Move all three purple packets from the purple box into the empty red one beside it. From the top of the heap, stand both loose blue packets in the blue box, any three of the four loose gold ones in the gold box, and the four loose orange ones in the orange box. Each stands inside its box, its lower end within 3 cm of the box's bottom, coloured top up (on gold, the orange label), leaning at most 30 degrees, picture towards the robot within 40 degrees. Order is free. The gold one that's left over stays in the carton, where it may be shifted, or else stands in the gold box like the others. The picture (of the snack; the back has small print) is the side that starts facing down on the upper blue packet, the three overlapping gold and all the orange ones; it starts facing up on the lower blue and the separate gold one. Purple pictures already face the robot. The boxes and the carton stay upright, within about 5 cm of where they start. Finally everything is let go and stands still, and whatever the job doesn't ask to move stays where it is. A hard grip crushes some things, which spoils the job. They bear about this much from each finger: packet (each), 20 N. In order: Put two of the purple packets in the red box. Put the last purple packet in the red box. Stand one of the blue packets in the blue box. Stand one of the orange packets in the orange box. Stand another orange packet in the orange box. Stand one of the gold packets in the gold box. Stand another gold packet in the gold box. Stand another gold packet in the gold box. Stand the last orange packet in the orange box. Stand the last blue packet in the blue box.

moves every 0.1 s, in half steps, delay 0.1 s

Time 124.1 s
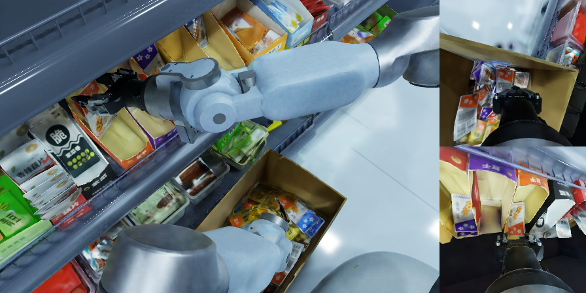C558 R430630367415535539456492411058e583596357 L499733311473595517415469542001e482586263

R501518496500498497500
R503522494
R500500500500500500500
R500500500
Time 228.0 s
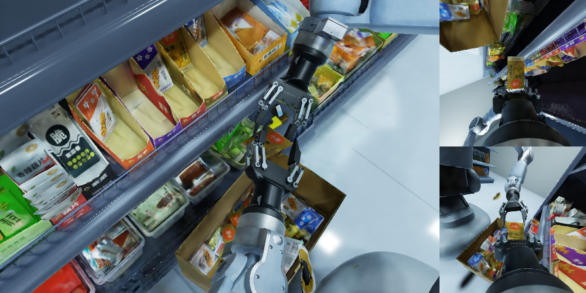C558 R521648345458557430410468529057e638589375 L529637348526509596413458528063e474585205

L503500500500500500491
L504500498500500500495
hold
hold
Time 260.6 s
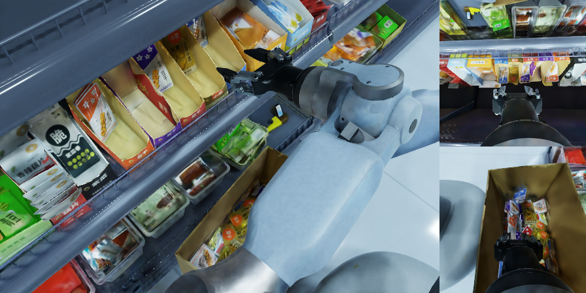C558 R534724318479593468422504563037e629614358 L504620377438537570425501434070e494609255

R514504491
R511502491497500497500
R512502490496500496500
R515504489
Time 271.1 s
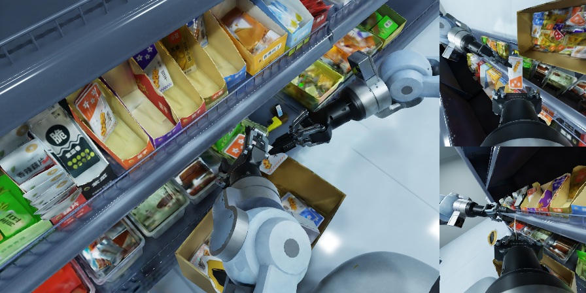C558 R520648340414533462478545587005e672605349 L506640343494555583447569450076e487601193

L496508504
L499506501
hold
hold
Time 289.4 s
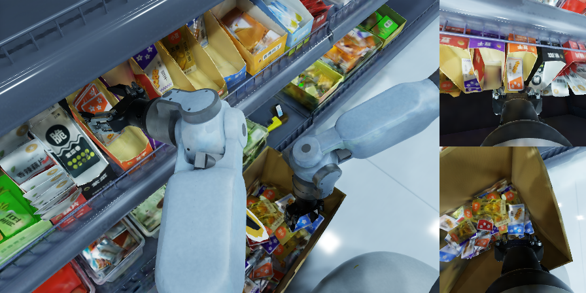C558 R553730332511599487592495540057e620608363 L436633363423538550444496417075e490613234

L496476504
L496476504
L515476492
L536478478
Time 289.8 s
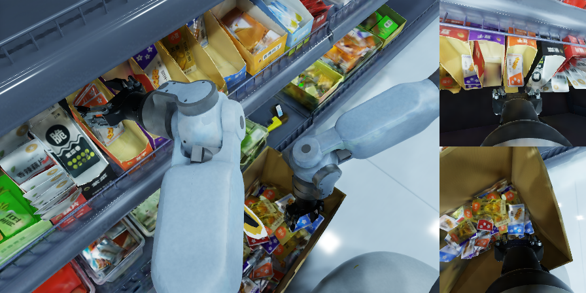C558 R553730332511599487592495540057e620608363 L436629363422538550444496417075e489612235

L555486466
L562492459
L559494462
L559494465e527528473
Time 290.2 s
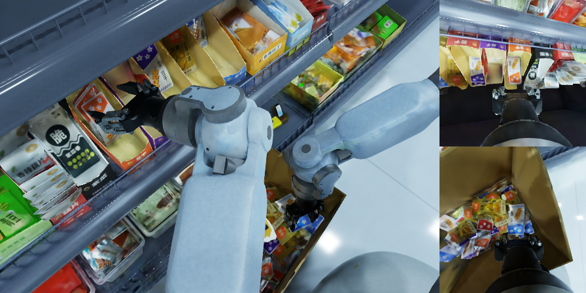C558 R553730332511599487592495540057e620608363 L445625357422538550445496417075e491614231

L563494460e533532473
L566496460
L565490462
Re505508494 L563486463
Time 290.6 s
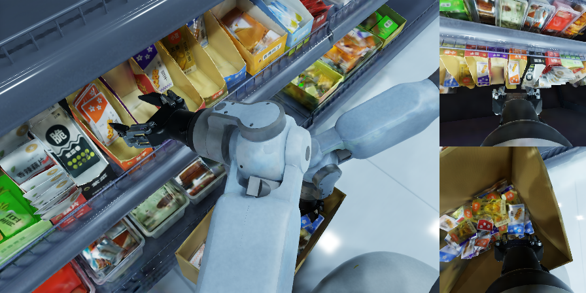C558 R553730332511599487592495540057e620608363 L457624349422538550445496417075e496619226

Re505508494 L559488465e543534480
L540494477e546534485
L534500480
L527494479
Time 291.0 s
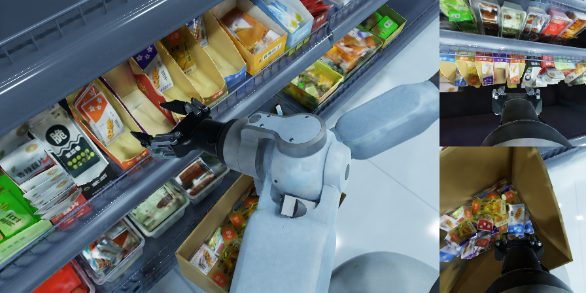C558 R553730332511599487592495540057e620609362 L466622343422538550444496417075e502624223

L530492482
L526494486e539524492
L522496488e545528492
L519502491
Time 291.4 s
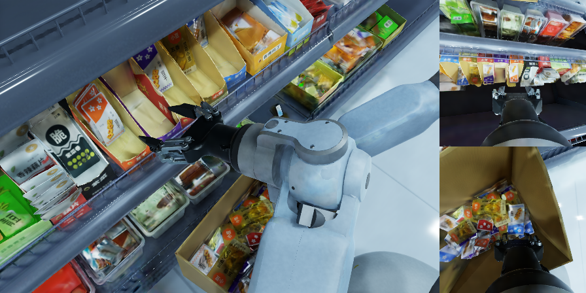C558 R553730332511599487592495540057e620609362 L471620340422538550444496417075e506626221

L514498491
L512496492
L512498492e532516494
L512498492e538518494
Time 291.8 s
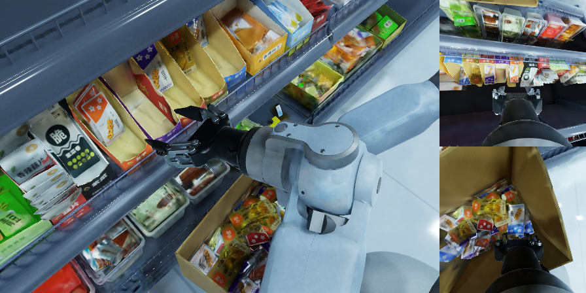C558 R553730332511599487592495540057e620609362 L473619338422538550444496417075e510629221

L512504492
L505500494
hold
hold
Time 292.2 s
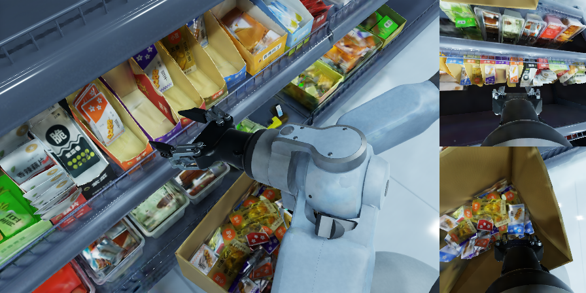C558 R553730332511599487592495540057e621609362 L475619337422538550444496417075e514631220

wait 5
R504484501
R503466503
R499442501
R493430505
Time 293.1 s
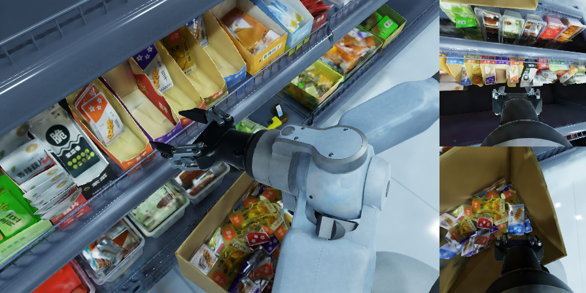C558 R555726331512598487592494540057e622607364 L475619337423538551444496417075e515631220

R492414506500496506500
R490404508500490508500
R485424511501476523500e549466523
R479450514503464535500e565470518
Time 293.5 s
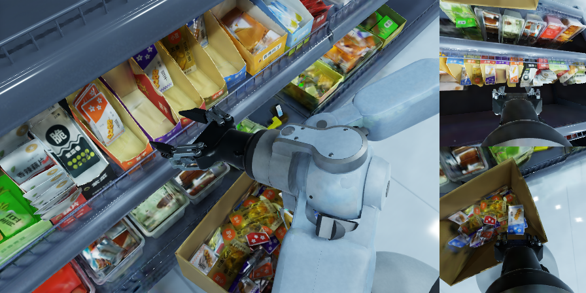C558 R553710333507599488589499545057e628601368 L475619337423538551444496417075e515631220

R489464512503460535500
R489464509504458534500
R488462513506458532500
R488460516509458532500
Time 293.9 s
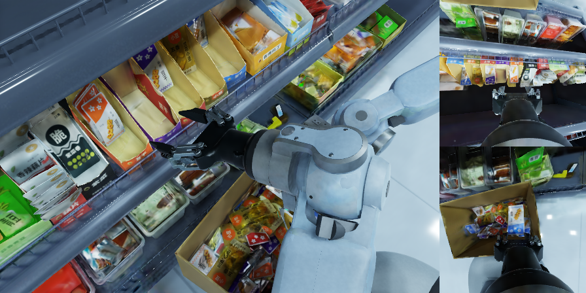C558 R550703337485598491571518568057e641594372 L475619337423538550444496417075e515631220

R485458519511456529500
R487458518511456529500
R484454523514456529500
R488454525517458526500
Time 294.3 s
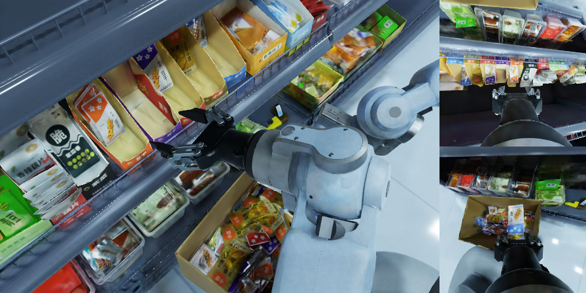C558 R546695341465593491541524588057e651585374 L475619337423538550444496417075e515631220

R483450525518456525500
R484450526518456525500e522446512
R485448532521456522500e517444510
R482446535524456522500
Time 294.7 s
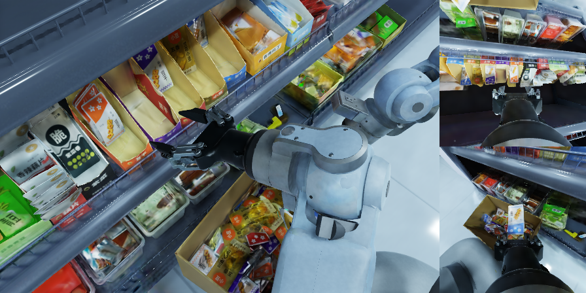C558 R543685346452587489506516599057e657576375 L475619337423538550444496417075e515631220

R478440536524458522500
R480442536525458517500
R479438538528458517500
R475436539529458518500
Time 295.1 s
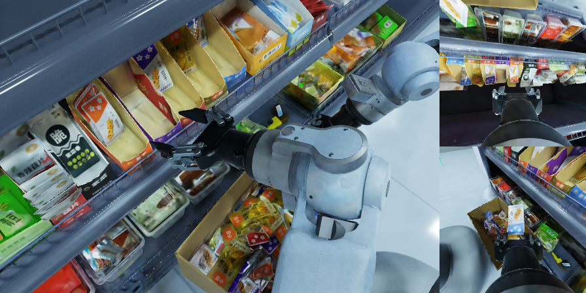C558 R539674352444582487473497596057e660568376 L475619337423538550444496417075e515631220

R476436541530460514500
R475436542532460513500
R472432545533460514500
R475434545535460513500
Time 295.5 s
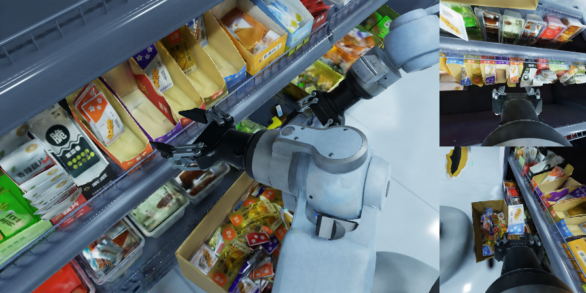C558 R535661359440579486446473580057e662562376 L475619337423538550444496417075e515631220

R474434544536462511500
R472434545536464511500
R471434544537464510500e500490500
R472436545539464508500e499492501
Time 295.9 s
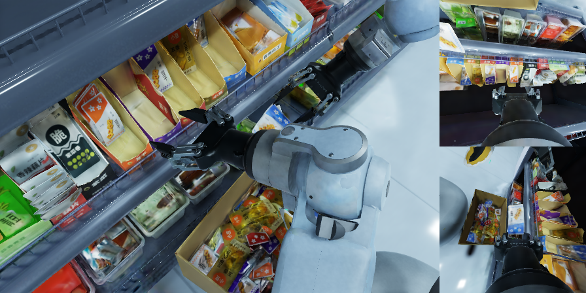C558 R531649367438577488430451552057e662557377 L475619337423538550444496417075e515631220

R468434544540466509500
R469438543540466509500
R465436538541466508500
R466440540544468508500
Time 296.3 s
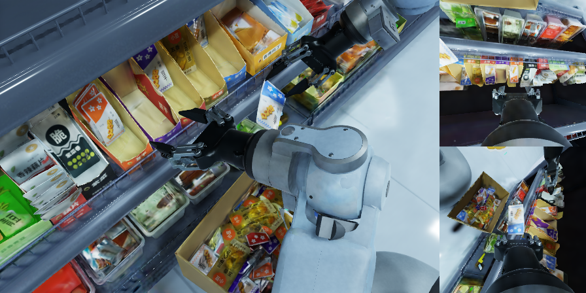C558 R526638375436577494424438516057e661554377 L475619337423538550444496417075e515631220

R466442537544470511500
R469446534546472509500
R469450528546474509500
R466452523546476509500e494504503
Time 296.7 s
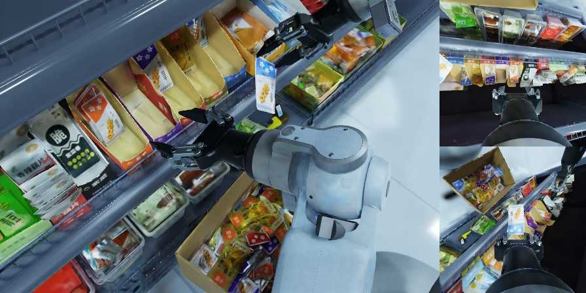C558 R520628384432573506427435478057e660552378 L475619337423538550444496417075e515631220

R469458523547478508500e494508503
R468462520549480509500
R471468517550482508500
R471472514550486508500
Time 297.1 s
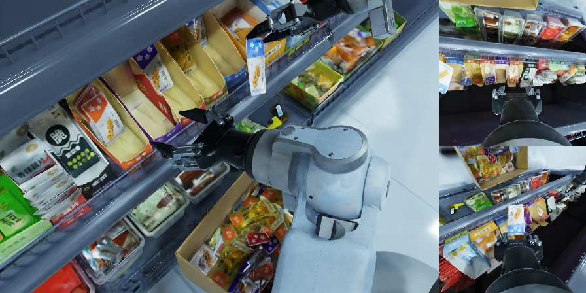C558 R515620390427565521436445445057e658552378 L475619337423538550444496417075e515631220

R469474513550488508500
R471476514550490508500
R474482511551494509500e478520507
R475488510551496509500e472528507
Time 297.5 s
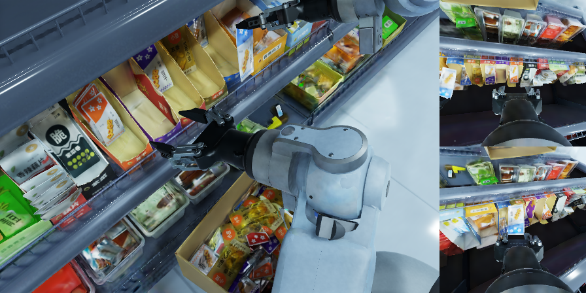C558 R509614396421549538443468424057e654553380 L475619337423538550444496417075e515631220

R475496504549498509500
R475494510550500508500
R486506503527500503500
R496508499506500500500
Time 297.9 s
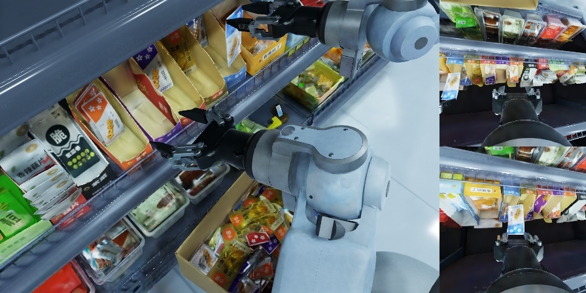C558 R504612398419529551445493416057e648557381 L475619337423538550444496417075e515631220

hold
hold
R497496500
R497496500
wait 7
R485500522492480503500
R474500544482460505500
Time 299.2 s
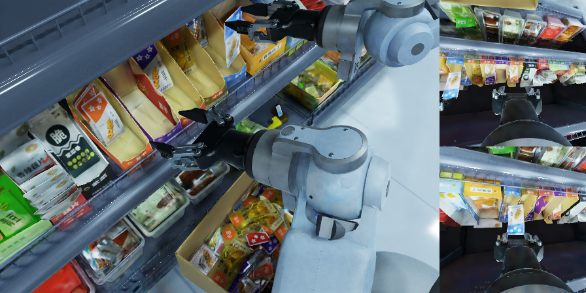C558 R503612396417529547449492414057e647558381 L475619337423538550444496417075e515631220

R485502579487470505500
R486508569492480503500
R488520543497492500500
R490524537
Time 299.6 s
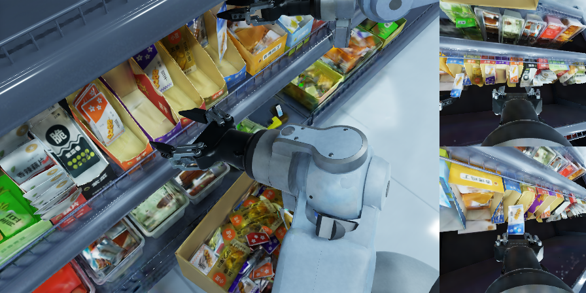C558 R498613406408529526468483407057e651556380 L475619337423538550444496417075e515631220

R494528522
R501528523
R501532523
R497536519503500497500e487522502
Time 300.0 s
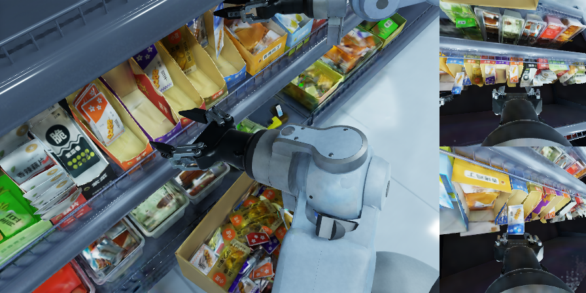C558 R496617411408529526468483407057e648558381 L475619337423538550444496417075e515631220

R479538529508516491500e462526506
R467544543512534487500
R459544536511540485500
R456530536508542488500
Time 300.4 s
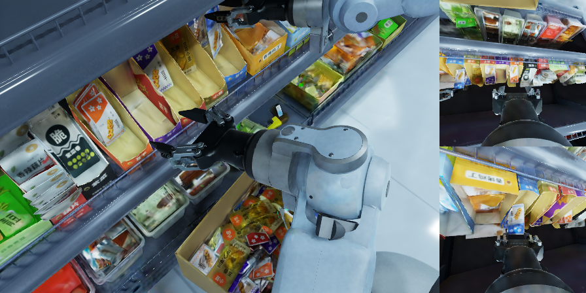C558 R491623418415532542453492412057e638562382 L475619337423538550444496417075e515631220

R468522536505542491500
R476520532504540493500
R480520531502538491500
R480520531502538491500
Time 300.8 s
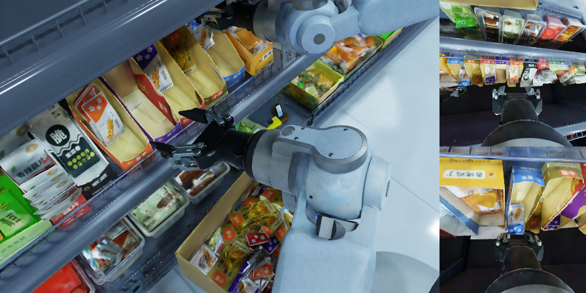C558 R485627425434535566429499430057e620566382 L475619337423538550444496417075e515631220

R488512519501522496500e450526487
R498508509501506499500e490518493
R509508508
R507506504
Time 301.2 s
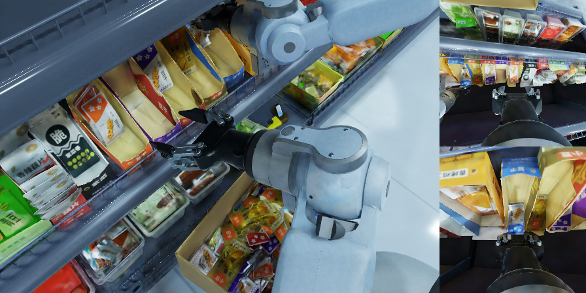C558 R482629427443536574421501439057e609570380 L475619337423538550444496417075e515631220

R506504503
R506504503
R504504501
hold
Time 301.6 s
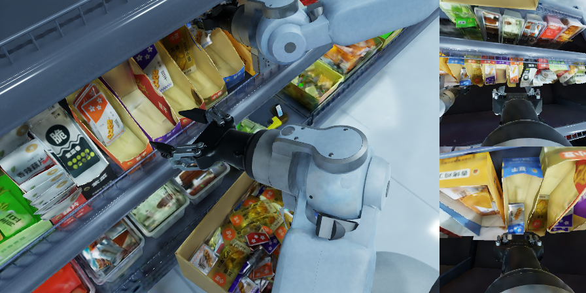C558 R483629428444536574421502439057e610570380 L475619337423538550444496417075e515631220

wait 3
R500506500
R500510500501500501500
R500510500
R499512499
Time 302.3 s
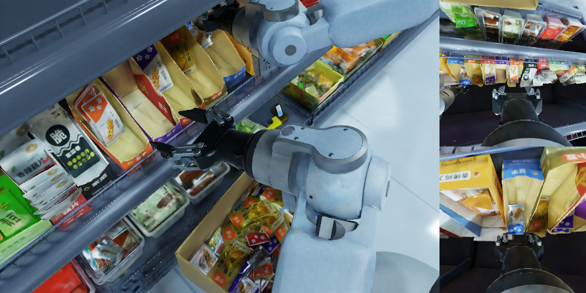C558 R484630428444535575420502439057e610571380 L475619337423538550444496417075e515631220

R496512499
R497512497
R497512497
R496512499
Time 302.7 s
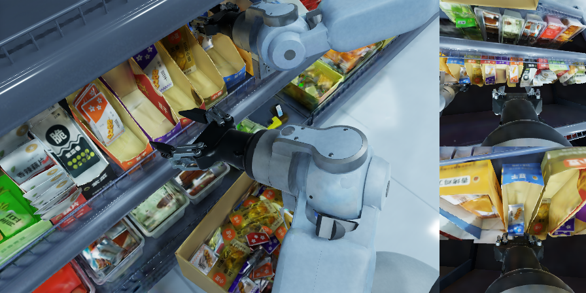C558 R484632428444535575420502439057e609572379 L475619337423538550444496417075e515631220

R497512497
R500500500
R500500500
hold
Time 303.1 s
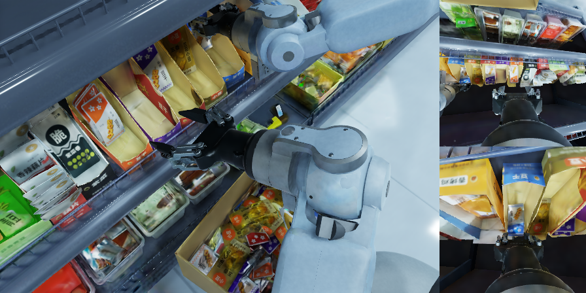C558 R483632428444535575421502439057e609572379 L475619337423538550444496417075e515631220

hold
hold
R500502500500500500514
R500502500500500500514
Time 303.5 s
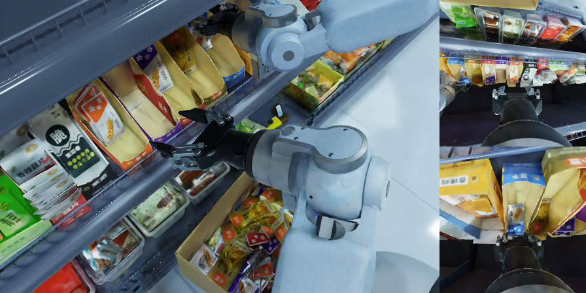C558 R483632428444535575421502439058e609572379 L475619337423538550444496417075e515631220

R500500500500500500511
R499500499500500500509
R500500500500500500509
R500500500500500500509
R499492501500500500509
R496484504500500500509
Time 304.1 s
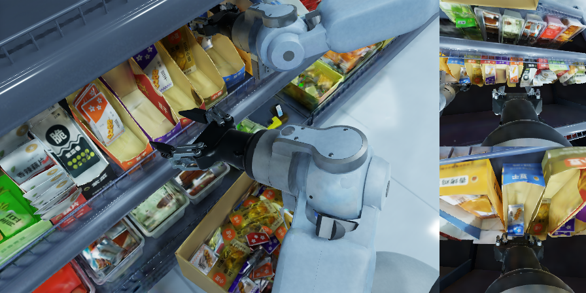C558 R483632428444535575421502439060e609572379 L475619337423538550444496417075e515631220

R495476506501500501509
R495470506501500501509
R509470487501500501506
R523470469
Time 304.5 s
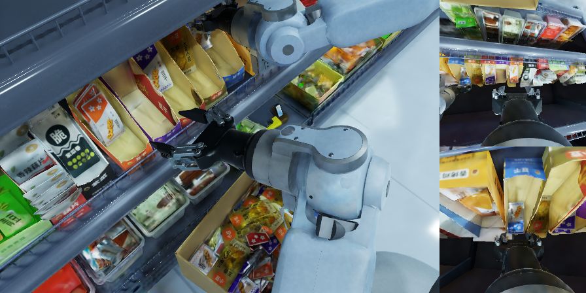C558 R483629429444535575420502439069e610570380 L475619337423538550444496417075e515631220

R531478448
R537482439
R535488440
R535488440e533510503
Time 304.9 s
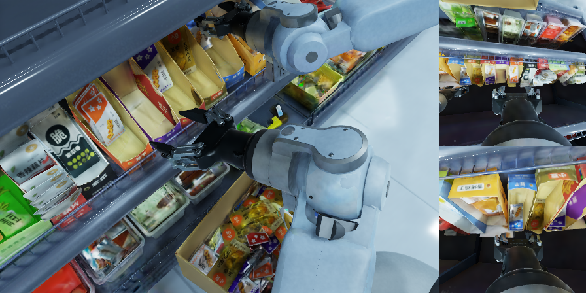C558 R491626420444535575420502440070e615569381 L475619337423538550444496417075e515631220

R537486439e533512500
R539490436
R538484437
R538482437
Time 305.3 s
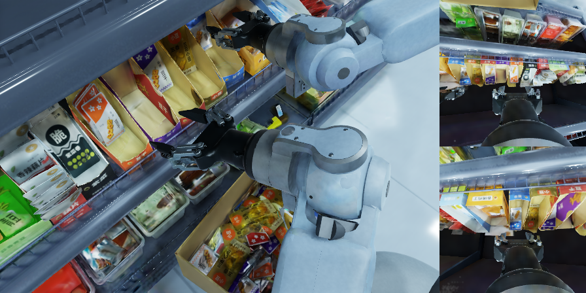C558 R499624409444535575420502440070e621570382 L475619337423538550444496417075e515631220

R537484442
R522490461
R518492468
R520490472
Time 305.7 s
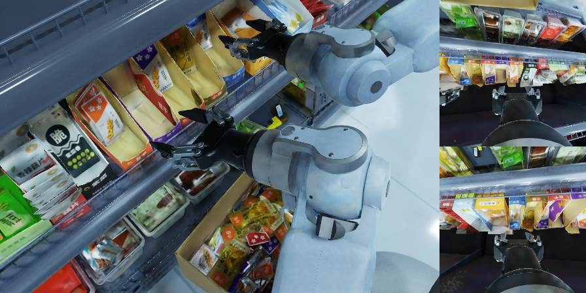C558 R505622400444535575420502439070e624570382 L475619337423538550444496417075e515631220

R518490471e513512498
R516490477e513512498
R512492481
R508492485
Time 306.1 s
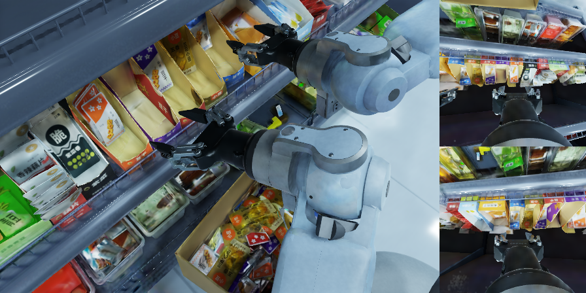C558 R508621395444535575421502439070e626571382 L475619337423538550444496417075e515631220

R508492488
R508494491
R507494490
R507494490
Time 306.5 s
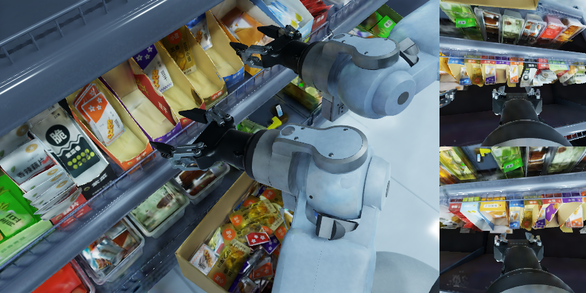C558 R510620393444535575421502439070e627571382 L475619337423538550444496417075e515631220

R507494490
R504496496
hold
hold
